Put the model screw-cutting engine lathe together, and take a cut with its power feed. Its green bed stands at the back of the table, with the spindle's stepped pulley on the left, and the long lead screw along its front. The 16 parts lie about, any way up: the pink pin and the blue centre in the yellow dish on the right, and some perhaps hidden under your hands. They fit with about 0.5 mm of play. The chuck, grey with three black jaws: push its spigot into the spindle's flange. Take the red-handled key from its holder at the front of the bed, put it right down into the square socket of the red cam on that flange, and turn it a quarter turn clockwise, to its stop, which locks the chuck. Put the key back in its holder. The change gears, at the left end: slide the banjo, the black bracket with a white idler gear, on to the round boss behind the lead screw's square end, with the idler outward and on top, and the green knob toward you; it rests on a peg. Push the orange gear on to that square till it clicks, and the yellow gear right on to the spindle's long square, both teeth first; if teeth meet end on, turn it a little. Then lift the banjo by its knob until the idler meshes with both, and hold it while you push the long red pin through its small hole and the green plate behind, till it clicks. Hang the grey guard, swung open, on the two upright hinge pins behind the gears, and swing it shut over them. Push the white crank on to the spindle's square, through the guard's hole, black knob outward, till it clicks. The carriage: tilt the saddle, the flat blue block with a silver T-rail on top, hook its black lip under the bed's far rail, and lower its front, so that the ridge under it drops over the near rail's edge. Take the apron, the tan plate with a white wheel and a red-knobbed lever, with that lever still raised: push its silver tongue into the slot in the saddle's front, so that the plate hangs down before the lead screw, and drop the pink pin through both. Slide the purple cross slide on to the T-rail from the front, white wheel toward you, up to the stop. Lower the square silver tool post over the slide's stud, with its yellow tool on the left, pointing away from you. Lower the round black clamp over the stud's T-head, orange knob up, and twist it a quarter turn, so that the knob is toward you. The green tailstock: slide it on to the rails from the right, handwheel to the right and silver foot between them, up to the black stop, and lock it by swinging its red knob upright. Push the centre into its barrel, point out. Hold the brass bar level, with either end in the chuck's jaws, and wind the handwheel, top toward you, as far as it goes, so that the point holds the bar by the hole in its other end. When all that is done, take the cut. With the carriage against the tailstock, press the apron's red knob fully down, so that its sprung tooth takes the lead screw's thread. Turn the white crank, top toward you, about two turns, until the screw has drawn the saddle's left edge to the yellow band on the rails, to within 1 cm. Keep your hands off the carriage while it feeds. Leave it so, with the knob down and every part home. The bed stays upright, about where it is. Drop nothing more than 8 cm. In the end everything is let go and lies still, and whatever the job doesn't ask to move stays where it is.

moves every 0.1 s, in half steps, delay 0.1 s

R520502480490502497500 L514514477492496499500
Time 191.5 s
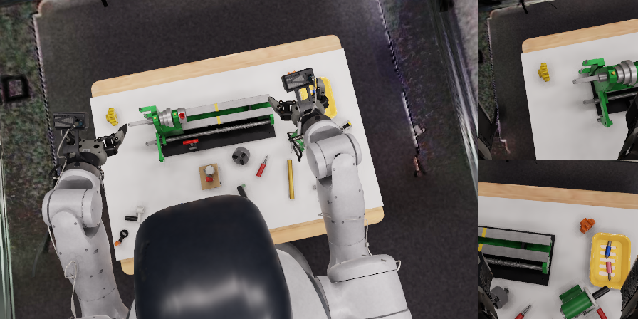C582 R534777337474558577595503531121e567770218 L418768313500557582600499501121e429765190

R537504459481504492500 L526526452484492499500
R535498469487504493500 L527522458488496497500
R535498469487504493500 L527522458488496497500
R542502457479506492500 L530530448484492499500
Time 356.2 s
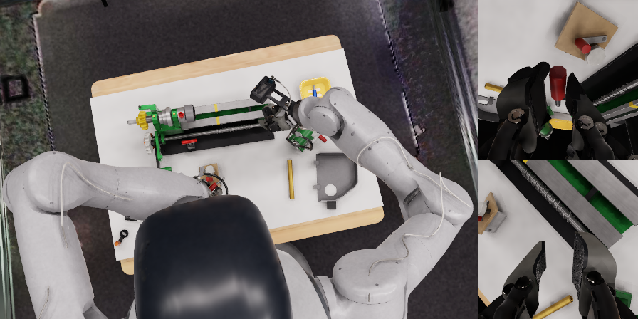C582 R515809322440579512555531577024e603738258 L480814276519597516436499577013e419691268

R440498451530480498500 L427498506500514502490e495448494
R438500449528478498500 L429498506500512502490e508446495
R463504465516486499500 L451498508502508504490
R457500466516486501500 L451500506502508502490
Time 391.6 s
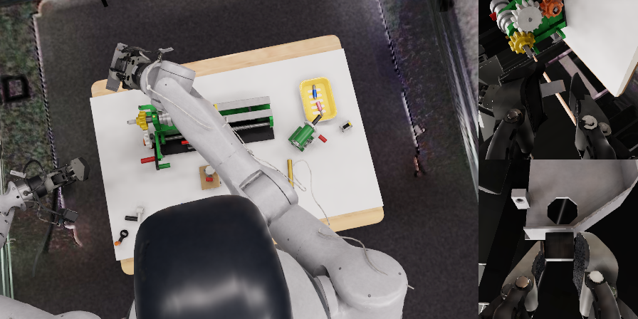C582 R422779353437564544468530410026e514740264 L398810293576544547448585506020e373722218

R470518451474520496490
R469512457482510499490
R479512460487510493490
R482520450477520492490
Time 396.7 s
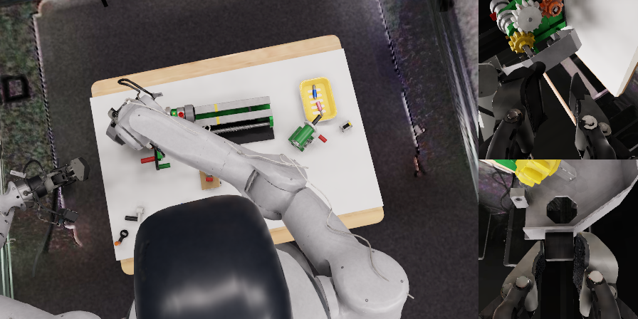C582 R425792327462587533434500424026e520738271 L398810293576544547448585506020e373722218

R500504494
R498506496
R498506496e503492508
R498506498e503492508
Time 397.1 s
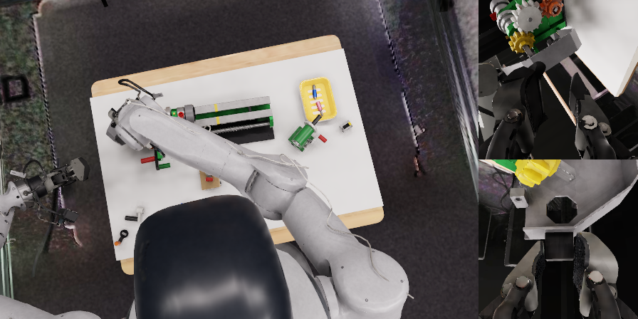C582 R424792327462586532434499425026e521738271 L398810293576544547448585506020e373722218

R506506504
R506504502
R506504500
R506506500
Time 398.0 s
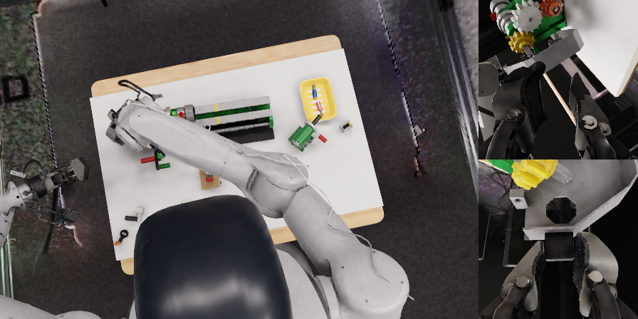C582 R424793327462586532435499424026e521737272 L398810293576544547448585506020e373722218

R504506500e503492508
R504502502
R504502502
R504502502
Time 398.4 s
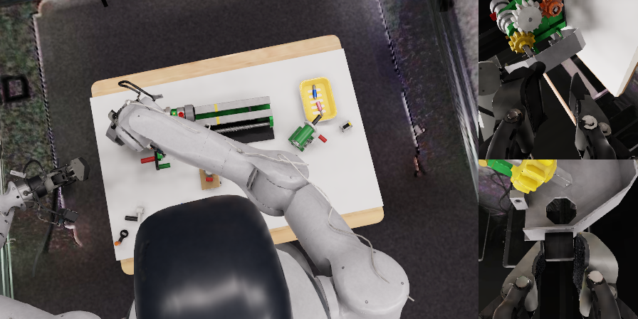C582 R424793326462587532435499424026e521736273 L398810293576544547448585506020e373722218

R504502502
R504502502
R504502502
hold
R502506502
R500510502
R500516500
R500516498
R498516498
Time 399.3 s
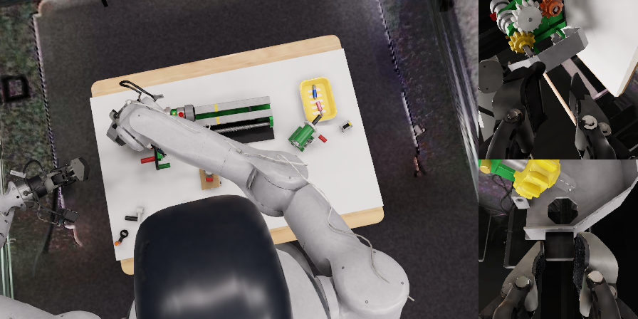C582 R425795327462587532434499425026e521736273 L398810293576544547448585506020e373722218

R498514498
R496510496
R496508496
R496508496
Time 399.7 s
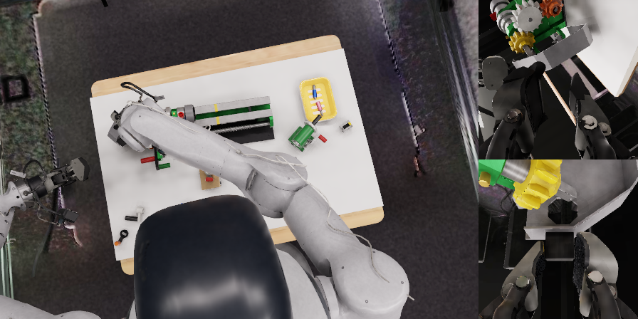C582 R425798327462587532434500425026e521737272 L398810293576544547448585506020e373722218

R496506496
R496504496
R496502498
R496502498
R498502496
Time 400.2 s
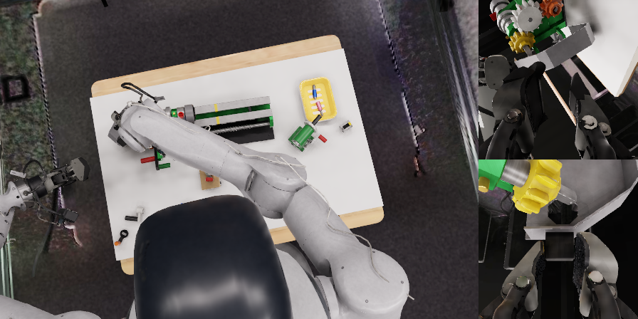C582 R425798327462587532434500425026e521737272 L398810293576544547448585506020e373722218

R498502496
R498502496
R498502496
R498502496
R503502492498484502490
R507502489498468502490
R511502491500464500490
R511500491500464500490
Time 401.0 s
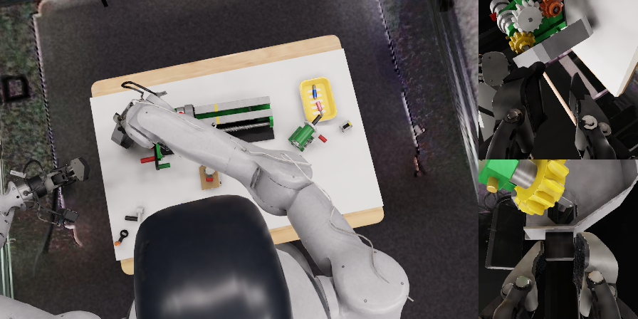C582 R426798326458587526446499416026e524737274 L398810293576544547448585506020e373722218

R513500491500464500490
R513500491500464500490
R513502493498464500490
R513502493498462500490
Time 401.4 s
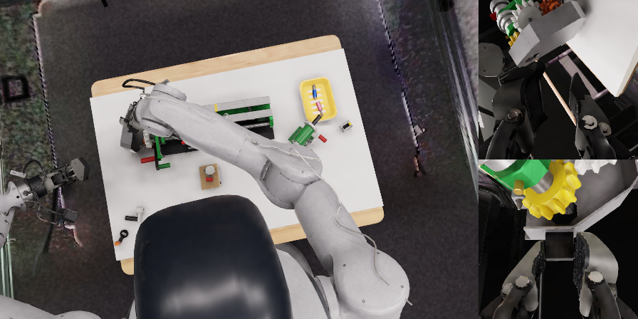C582 R428798325452587514471500404026e529736277 L398810293576544547448585506020e373722218

R513502493500464500490
R512502495500464500490
R512502495498464500490
R500500500500500500490
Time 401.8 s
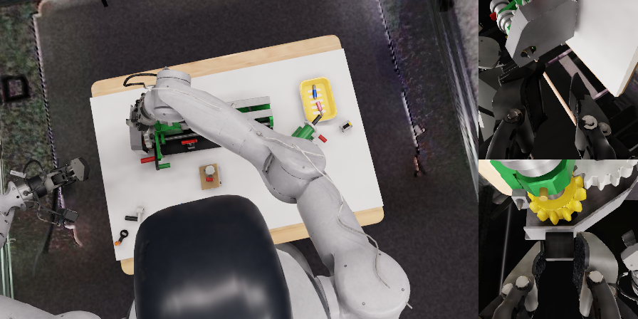C582 R431798324450586501497500400026e530733279 L398810293576544547448585506020e373722218

R500500500500500500490
R502500496500490500490
hold
R502500494498486498490
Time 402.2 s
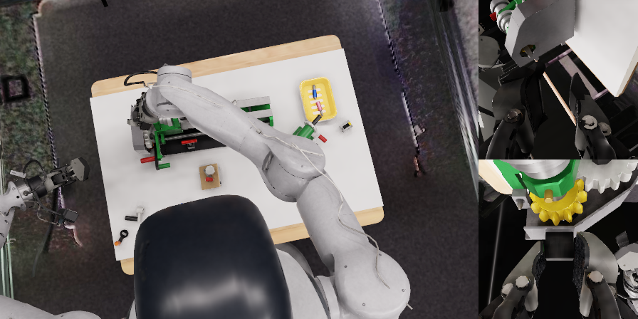C582 R431798324449586500500500400026e529732280 L398810293576544547448585506020e373722218

R505500492498476498490
R502500494500478498490
R500500494500484498490
R500500494500486500490
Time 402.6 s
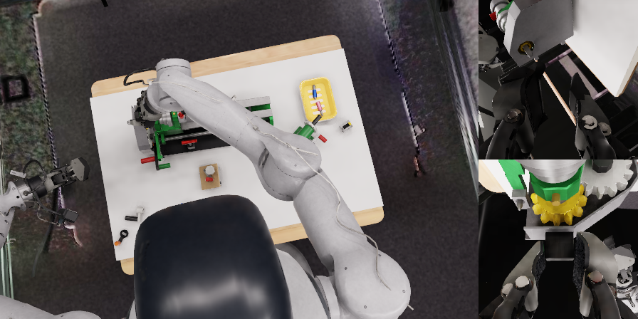C582 R433798324451587493513499401026e526729280 L398810293576544547448585506020e373722218

R500500494500486500490
R498500494500490500490
R498500494
R496500494
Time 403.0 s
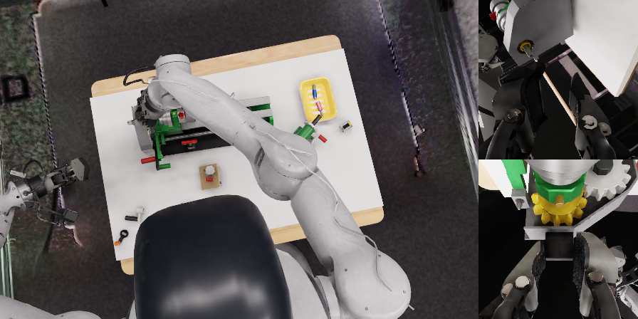C582 R433798324451587490520499402026e525727280 L398810293576544547448585506020e373722218

R496500494
R498500494
R498500494
R496500494
R496500494
R498500494498498500514 L500500500500500500510
R498500494498498500508 L498500500500500500510
R496500496500498500505 L500500500500500500506
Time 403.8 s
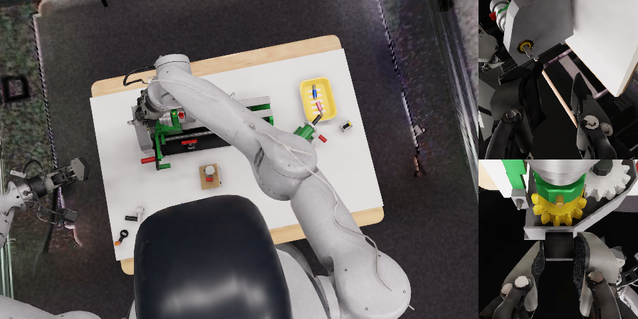C582 R434799324451587489520499402031e524727280 L397810293576544547448585506026e373722218

R492498495
R493498493
R495496494
R495496494
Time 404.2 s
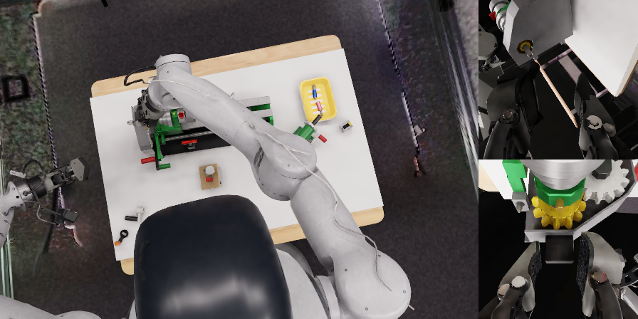C582 R434799324452587489520499402034e524727280 L397810293576544547447585506029e373722218

R494498496
R506478498 L511506491491506509500
R518456499 L521510484484510519500
R522452498506494504500 L529504484484512521500
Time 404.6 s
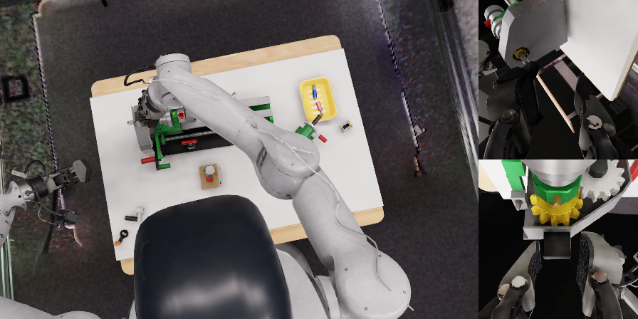C582 R435796323452587489521499402034e527728281 L399812291575550543443582503029e372720217

R523458492513490507500 L530504482484514523500
R526470478519486510500 L530504482484514523500
R528478470527480512500 L529502484484512521500
R531482464529478512500 L531504484482512521500
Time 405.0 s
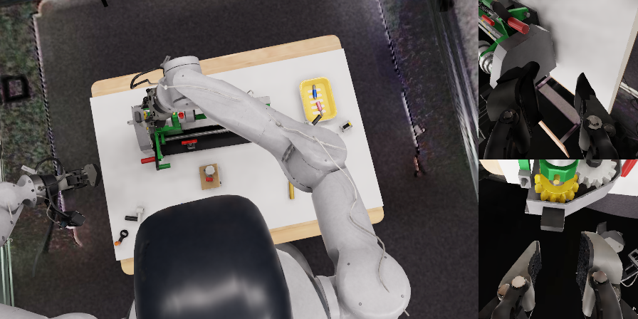C582 R440788322449586496528512405034e542731284 L404815287568568529430571498029e369714216

R531482462527478512500 L532506482482514521500
R533482463527478512500e580500502 L532504482484514521500
R533480463527478510500e576494500 L532506482484512521500
R537480465527476508500 L534506483482514521500
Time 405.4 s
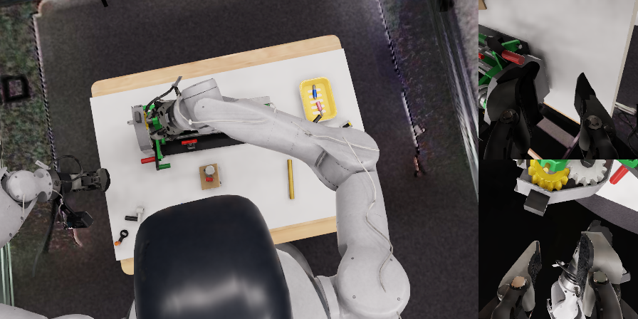C582 R446785315441581505540534415034e559734284 L409817283557581513419558496029e369711218

R533476463525474510500 L532506482482514521500
R535482459523474508500 L531506484482514521500
R535480461523474508500 L532508482482514521500
R535480461524472506500 L534508483482514521500
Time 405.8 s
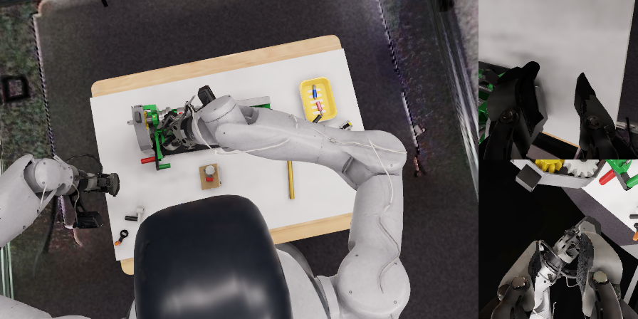C582 R453780308435575509551552432034e572733283 L415819279543590497410543496029e371710224

R535480461524472506500e557470495 L532508480482514523500
R535478463522472504500e552464498 L530508482482514523500
R537478465522470502500 L532508482482514521500
R535476465522470502500 L530508482482512521500
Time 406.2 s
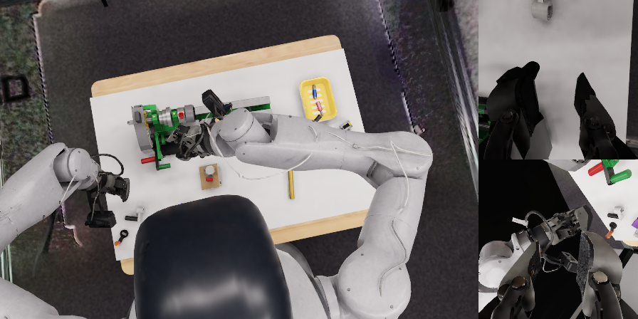C582 R460776300430571508560564453034e583728281 L420821275527594481404527500029e376711233

R535478463522470502500 L528508482482512523500
R535476465520468500500 L525510484482514523500e551492568
R535478465518468497500 L527510484482514523500e558490571
R520484482510482499500 L511504493491508515500
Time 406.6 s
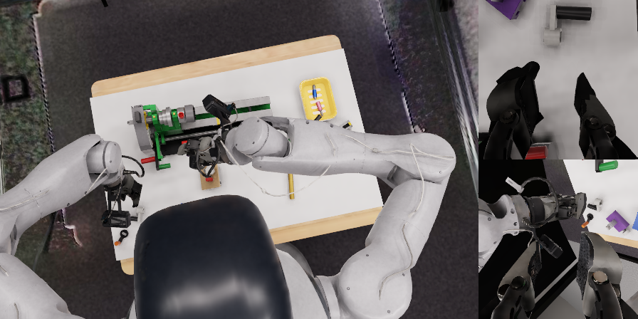C582 R467772293429570502568570478034e591722280 L426823271509594467401512505029e384712244

R518486481508484497500e512464505 L511506493493506509500
R520486478512480495500e512458505 L507508489491506511500
R520484480512480497500 L513510489491506511500
R511490487506488498500 L507508493493504507500e528496524
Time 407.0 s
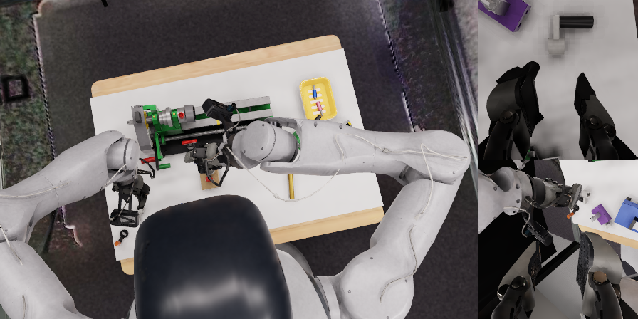C582 R472770289430572498572569493034e594716280 L429824269499592461401504510029e391712251

R509492489504490496500 L502510494e517492515
R509490487506490496500 L494510498
R507490487506490498500 L496510496
R509492487504490498500e502474504 L498512494
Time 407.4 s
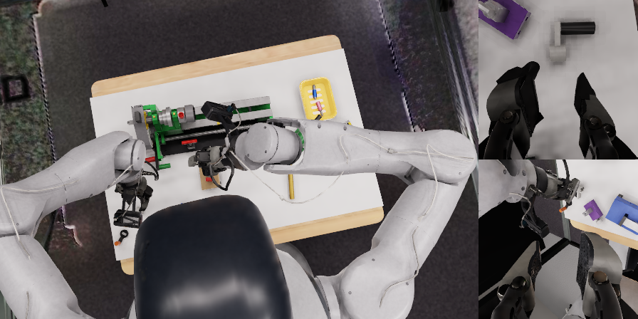C582 R474768287432573496573568501034e596712280 L429826268497591459401502511029e394712254

R509492489504490496500e502472506 L498512494
R509492489504490496500 L498512494
R505492488504490498500 L500510494
R503496492 L500506496
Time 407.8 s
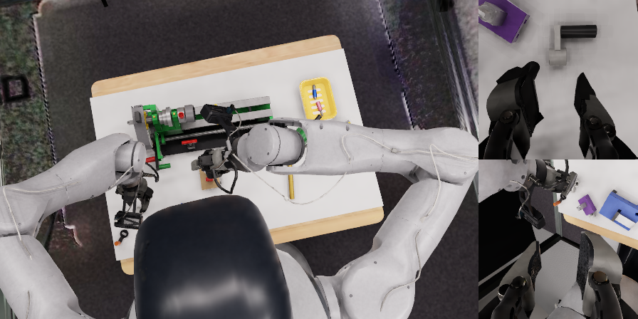C582 R476767285434575494574567508034e596709280 L429828267497591459401502511029e394713253

R500496498
hold
hold
hold
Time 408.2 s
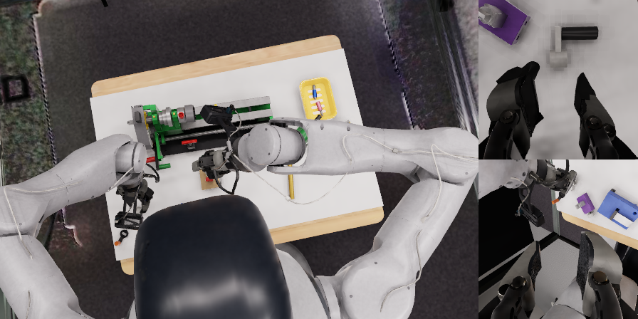C582 R476767284434575493574566509034e597708280 L429828267497591459401502511029e394714253

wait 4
L500506498
L500510496
L500514494
L500514494
L498514494
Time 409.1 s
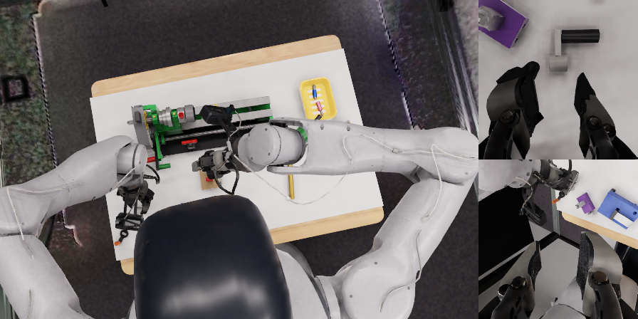C582 R476767284434575493574566509034e596708280 L429831266497591459401502511029e395715253

L498514496
L500514496
L500510496
L500510494e506496504
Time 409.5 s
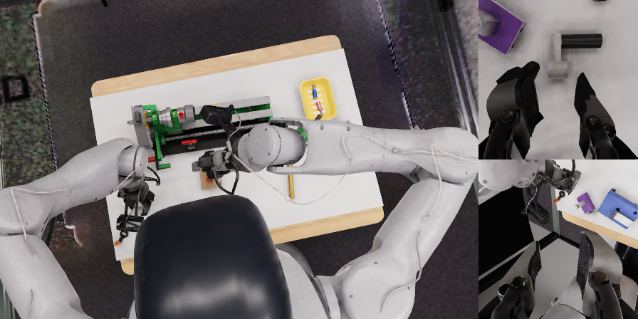C582 R476767284434575493574566510034e596708280 L429833265497591459401502511029e396716253

L500512494e506498504
L498510496
L498506500
L500508496
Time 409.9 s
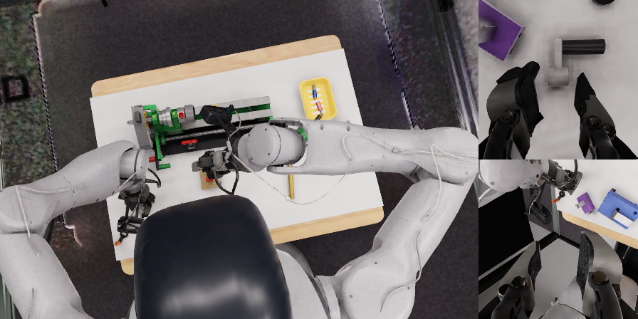C582 R476767284434575493574566510034e596708280 L429835264497591459401502511029e397717254

L500510496
L500510496
L498510496
L500506498
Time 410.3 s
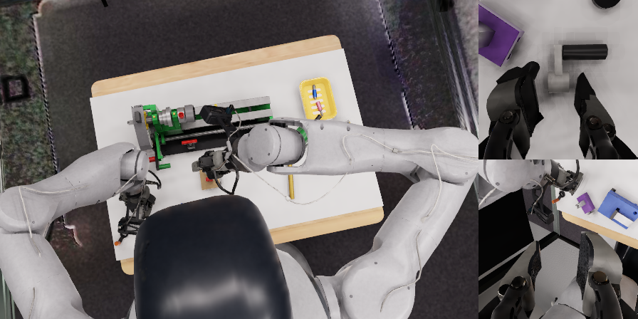C582 R476767284434575493574566510034e596708280 L429837263497591459401502511029e397718254

hold
hold
hold
L500500502502498500470
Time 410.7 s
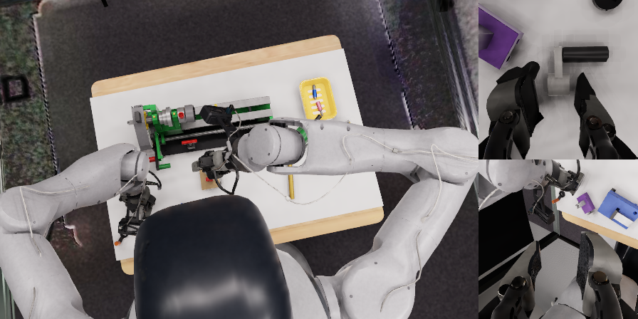C582 R476767284434575493574566510034e596708280 L429838263497591459401502511029e397719253

L500500502502498500470
L500498498500500498482
L500498498500500498482
L502498500500500500482
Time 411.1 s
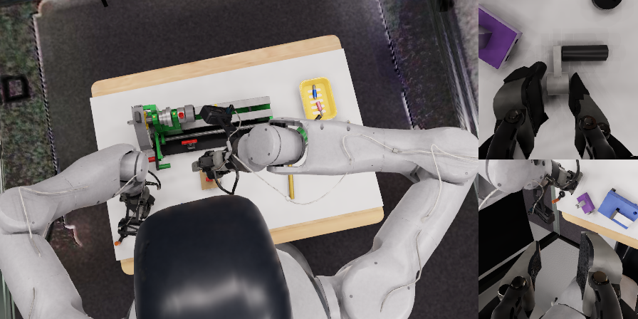C582 R476767284434575493574566510034e596708280 L429838262497591459401502511018e397719253

hold
hold
L500484502
L500470502
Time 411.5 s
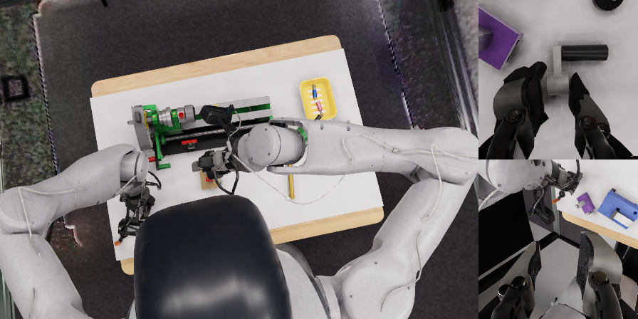C582 R476767284434575493574566510034e596708280 L429837262497591459401502511018e396718253

L500462502
L500460502
L502474502
L502490502
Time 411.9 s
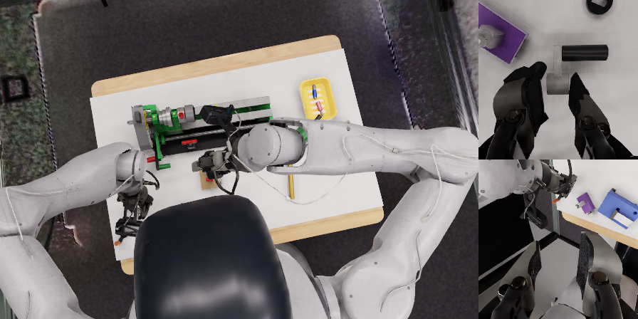C582 R476767284434575493574566510034e596708280 L429831262497591459401501511018e394714253

hold
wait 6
R494506498500502500492 L508490505495486494490
R488512497500502500492 L515478511487474487490
R486516495498500500495 L515476517487468487490
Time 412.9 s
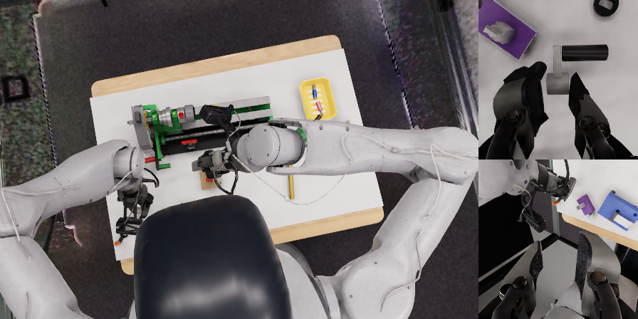C582 R476767284434575494574566510029e596709280 L431828263503590456400505504018e393713252

R488516499 L515478515487468487490
R488518499 L515478513487468485490
R486518499 L515478515487468485490
R486518499e483496511 L515478513485468487490
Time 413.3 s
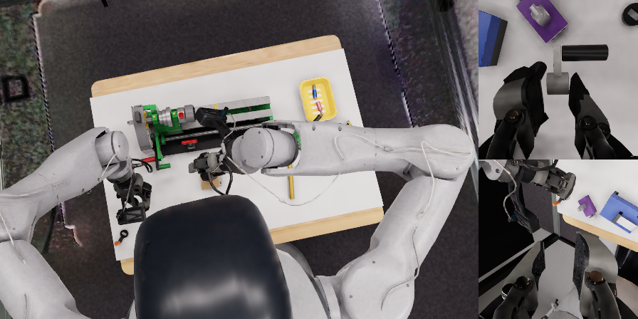C582 R473770284434575494574567509026e593710282 L435823266523584450403515480018e391714250

R488518499e483494511 L517478513487468487490
R490516501 L517478513487468487490
R490516501 L515478513485468485490
R490514499 L515478513485468485490
